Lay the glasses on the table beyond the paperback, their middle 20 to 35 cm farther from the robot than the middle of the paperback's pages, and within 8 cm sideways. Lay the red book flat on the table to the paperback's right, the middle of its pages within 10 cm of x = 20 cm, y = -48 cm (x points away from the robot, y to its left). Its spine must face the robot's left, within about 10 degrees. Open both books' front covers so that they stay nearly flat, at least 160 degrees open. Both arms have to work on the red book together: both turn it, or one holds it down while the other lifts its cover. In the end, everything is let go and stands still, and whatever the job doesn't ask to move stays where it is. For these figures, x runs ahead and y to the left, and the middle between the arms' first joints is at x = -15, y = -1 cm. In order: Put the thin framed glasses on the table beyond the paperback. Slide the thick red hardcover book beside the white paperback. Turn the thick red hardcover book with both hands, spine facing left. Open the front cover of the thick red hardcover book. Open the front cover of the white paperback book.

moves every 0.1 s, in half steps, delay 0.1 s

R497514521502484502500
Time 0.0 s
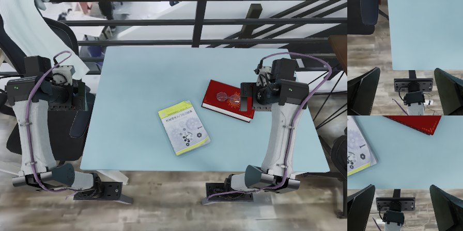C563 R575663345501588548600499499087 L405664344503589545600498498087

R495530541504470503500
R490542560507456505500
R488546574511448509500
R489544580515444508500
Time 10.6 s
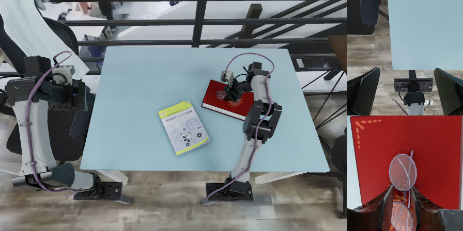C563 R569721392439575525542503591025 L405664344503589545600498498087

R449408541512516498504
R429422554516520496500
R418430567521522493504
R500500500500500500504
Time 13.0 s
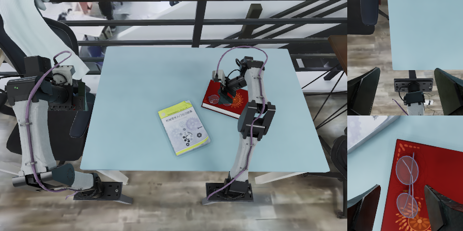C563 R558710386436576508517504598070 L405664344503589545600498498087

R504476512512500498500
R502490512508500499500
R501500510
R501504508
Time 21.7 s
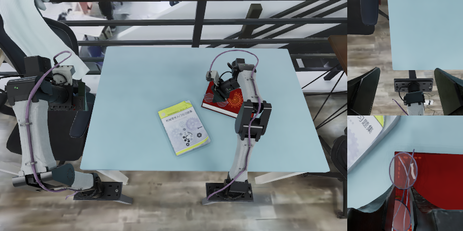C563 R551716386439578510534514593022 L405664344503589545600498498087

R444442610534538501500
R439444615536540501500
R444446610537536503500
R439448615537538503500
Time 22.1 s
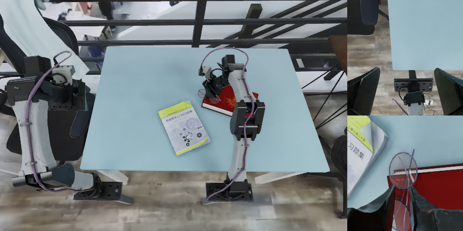C563 R542717393445581519549513586022 L405664344503589545600498498087

R437450619535540503500
R445448616535538503500
R438440623539538505500
R434430628541540507500
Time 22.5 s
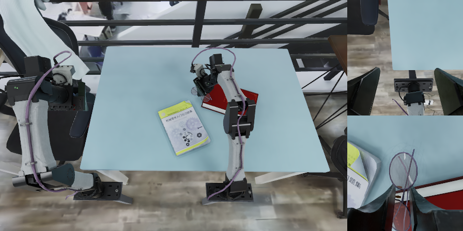C563 R533722399453584526563512576022 L405664344503589545600498498087

R451420618543530508500
R456420609542526509500
R458436607540524509500
R449454616542524509500
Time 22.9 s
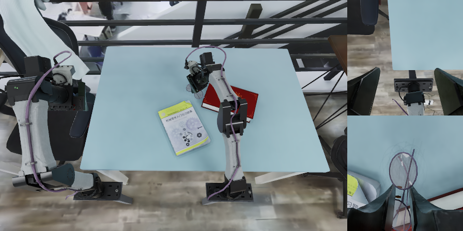C563 R526724407460585533574509567022 L405664344503589545600498498087

R448458606540518509500
R452470597540512509500
R460464594542508511500
R469456597544506512500
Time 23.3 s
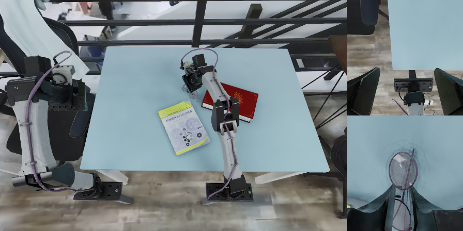C563 R521732412464586536579508560022 L405664344503589545600498498087

R473452588542504511500
R475460582538502509500
R474464576536500509504
R473470572534500510500
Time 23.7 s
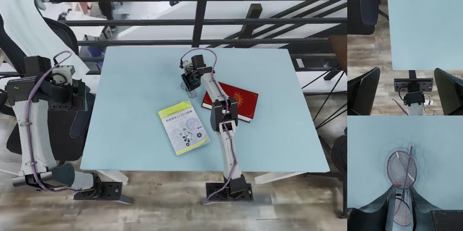C563 R520734416464584541581506559020 L405664344503589545600498498087

R475476566531498508500
R476482564529498508500
R474488564529498506500
R474492562527498506500
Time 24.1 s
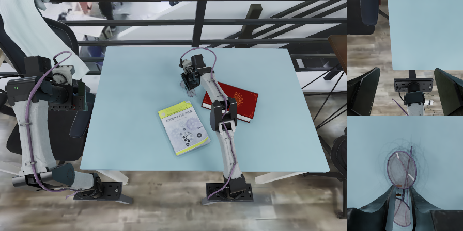C563 R519734418464583543581505558020 L405664344503589545600498498087

R476498560527498506500
R477500556525498505500
R481502551523498505500
R480502547521496505500
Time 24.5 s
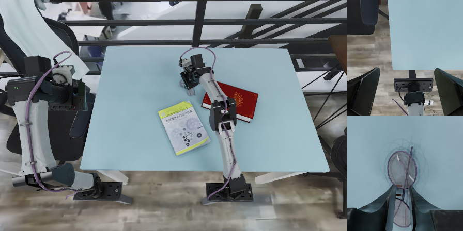C563 R518734420463581545581504558020 L405664344503589545600498498087

R482502547521496505500
R482502545521496503500
R483502543521498503500
R483502543521498503500
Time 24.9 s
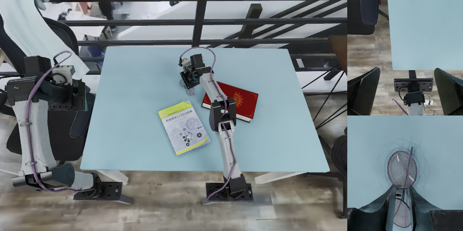C563 R518734420463581546581504558020 L405664344503589545600498498087

R483502543521496503500
R483502543521496503500
R482502543521496503500
R483502543521496503500
R483502543519496504500
R483502543519498504500
R483502541519498504500
R485502538519496504500
R485502536519496504500
R486502534517498504500
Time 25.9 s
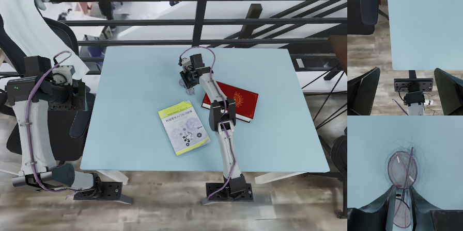C563 R517734421463580547581504558020 L405664344503589545600498498087

R488502532517498504500
R490502528512498502500
R491504523510498503500
R493504521510498503500
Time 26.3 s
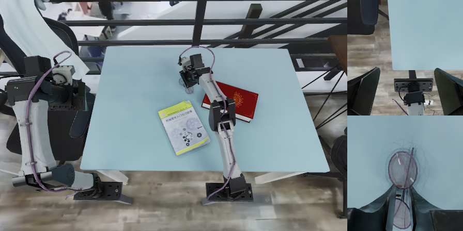C563 R517734423462578549581502559020 L405664344503589545600498498087

R492504519508498501500
R492504519508498501500
R492504519508498501500
R494504517508498501500
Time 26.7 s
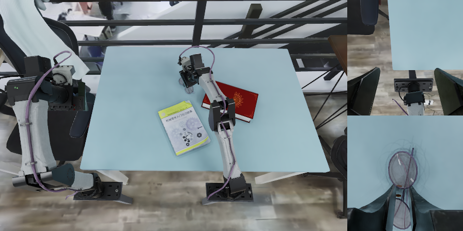C563 R516734424462578550581502559020 L405664344503589545600498498087

R494504515508498501500
R494504515508498501500
R494504515508498501500
R494504515508498501500
R494504515508498501500
R494504515508498501500
R494504515508498501500
R494504515508498501500
R494504515508498501500
R494502515508498501540
R494500515508498501540
R496492515508498501528
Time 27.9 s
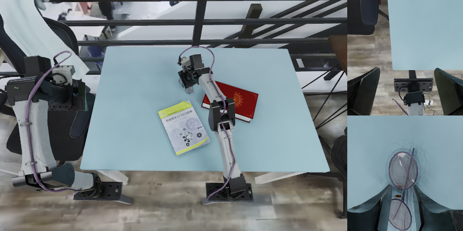C563 R516734424461577550581502559045 L405664344503589545600498498087

R506490513
R518444500
R528400486
R540362468502506500500
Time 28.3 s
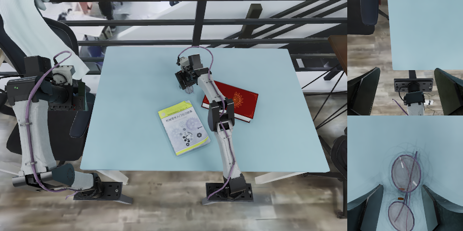C563 R515734424461577550580501560060 L405664344503589545600498498087

R533362471504506499500
R540324466508512499500
R531328488517512504500
R525330503523510507500
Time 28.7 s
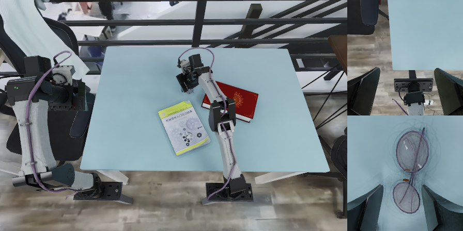C563 R518733416466584542581503559061 L405664344503589545600498498087

R515340520528508510500
R513358522528506510500
R525356505523520503500
R523354509525520503500
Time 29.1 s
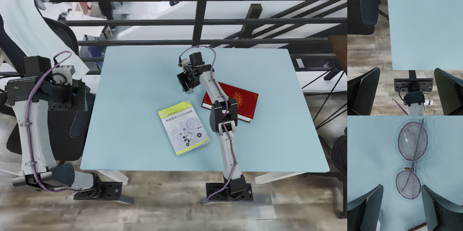C563 R519729414468585541582503557061 L405664344503589545600498498087

R519360510525516505500
R522362497520524501500
R527380478514536496500
R531386464509546491500
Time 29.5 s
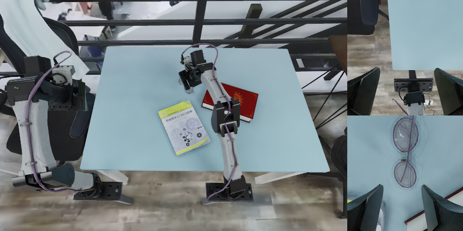C563 R522723412474586544587501549061 L405664344503589545600498498087

R533388461509550489500
R525392460509552489500
R522398457507552489500
R526404454504554487500
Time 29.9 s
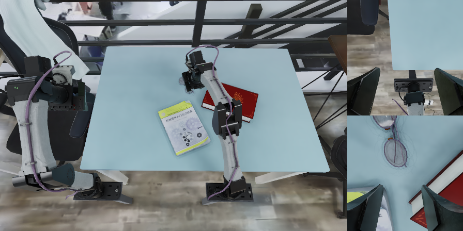C563 R527721405493591542596494529061 L405664344503589545600498498087

R532408451504554487500
R534404453506554485500
R531404458508554487500
R527404460510554487500
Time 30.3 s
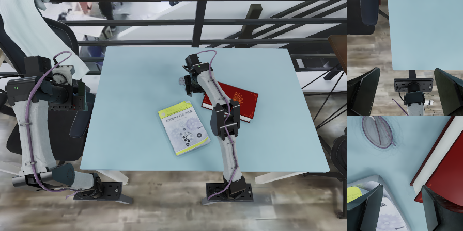C563 R531721397512594533599485506061 L405664344503589545600498498087

R519410475513540490500
R513430490513528494500
R506450503514520496500
R503464510512516498500
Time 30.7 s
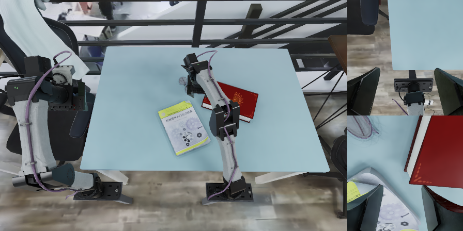C563 R534717393524593529597479488061 L405664344503589545600498498087

R500472514512512498500
R498476514510510499500
R500476514510508499500
R498474514510508499500
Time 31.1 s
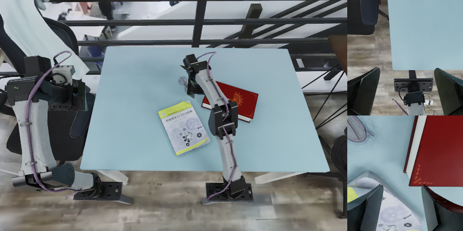C563 R535719393527593527596477483061 L405664344503589545600498498087

R498472514512508498500
R498466514512506500500
R498462512512504500500
R498458512512502500500
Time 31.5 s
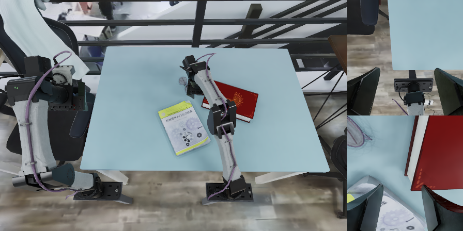C563 R535722394529592525595476481061 L405664344503589545600498498087

R498456512512502500500
R497456510512502500500
R497456510512502500500
R497462508510500501500
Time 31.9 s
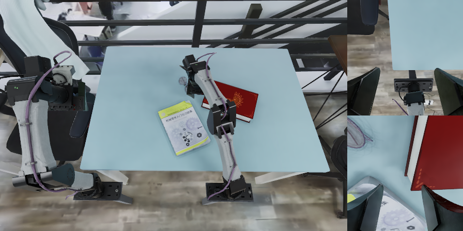C563 R535721395529592526595476480061 L405664344503589545600498498087

R497468504508500501500
R498476502506500501500
R498480502
R500480502
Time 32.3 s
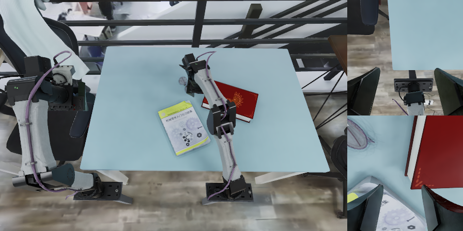C563 R534719395530591528595476479061 L405664344503589545600498498087

R500480502
R500482502
R500482502
R500484502
R500492500
hold
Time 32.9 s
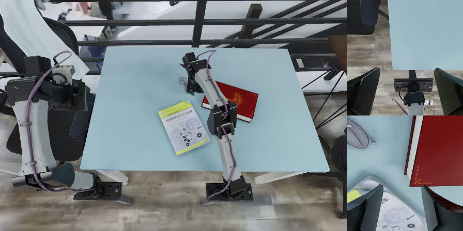C563 R534716395529591530595477479061 L405664344503589545600498498087

R500506500
R500508500
R500506500
R500508500
R500506500
R500506500
R500506500
R500506500
R500512500500502500460
R500516500500504500460
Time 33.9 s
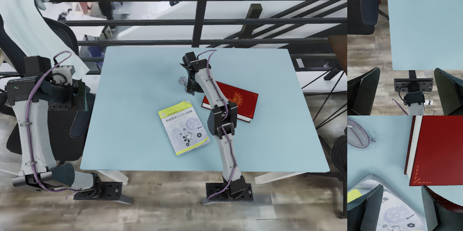C563 R534716395529591530595477478053 L405664344503589545600498498087

R501528504502508500460
R499532510508514499478
R500542514512520498488
R498548518516522498500
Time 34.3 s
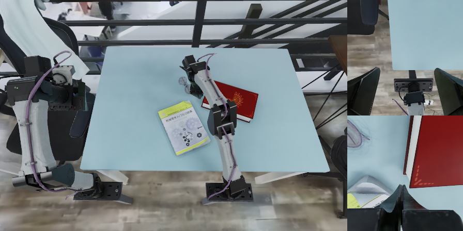C563 R535722393532591525594474475000 L405664344503589545600498498087

R497546525520524499500
R494546527522526499500
R497526527520520501500
R503510522516512502500
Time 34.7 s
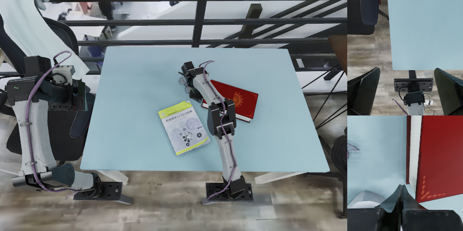C563 R536730393536590524590473464000 L405664344503589545600498498087

R514502512512506500500
R525494507510504501500
R548484494510506499500
R562480484510508499500
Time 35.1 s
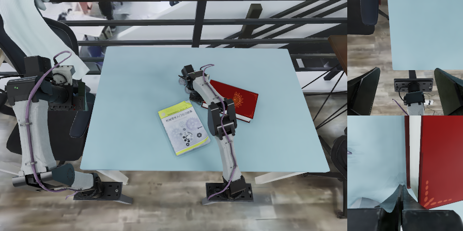C563 R537734391538589524588473462000 L405664344503589545600498498087

R561480488510508499500
R572484482510512497500
R589490472505516495500
R583492475503516494500
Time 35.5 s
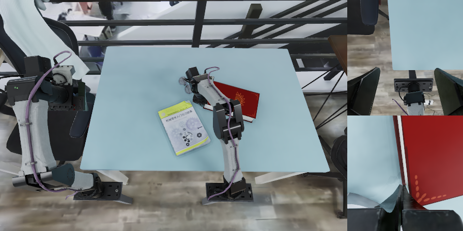C563 R542732387536589527588477458000 L405664344503589545600498498087

R581490485503514494500
R574488496505510493500
R533490506505506493500
R496488515503504496500
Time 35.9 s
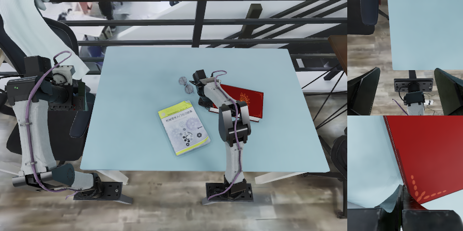C563 R548732384537589525586478454000 L405664344503589545600498498087

R476488519503504496500
R480466519501504496500
R486460504496502497500
R497438492491502495500
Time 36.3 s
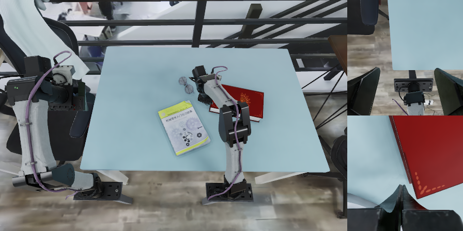C563 R546725388537588531585481451000 L405664344503589545600498498087

R506416485489502493500
R521412505494494499500
R535422524497486504500
R552466540499476510500
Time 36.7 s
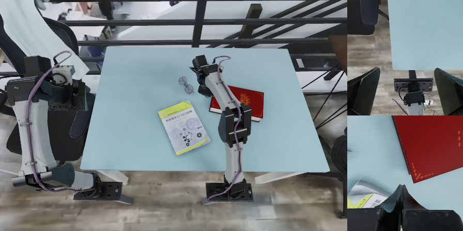C563 R545710391536587534586484451000 L405664344503589545600498498087

R562496554502470516500
R549516548502472514500
R537516566511468519500
R529514579517462522500
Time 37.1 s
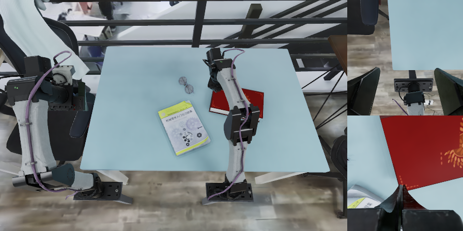C563 R555706395529588537590488458000 L405664344503589545600498498087

R518512574517466522500
R527514583519466522500
R533516593521464523500
R524518588521468521500
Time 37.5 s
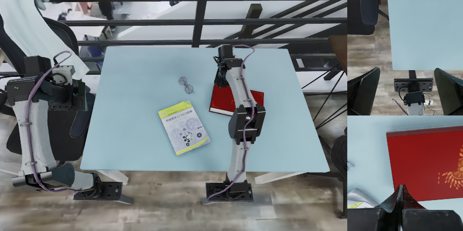C563 R560705402516588545595498470000 L405664344503589545600498498087

R529520595523466523500
R527520593523464523500
R523516594523466521500
R517528580520472517500
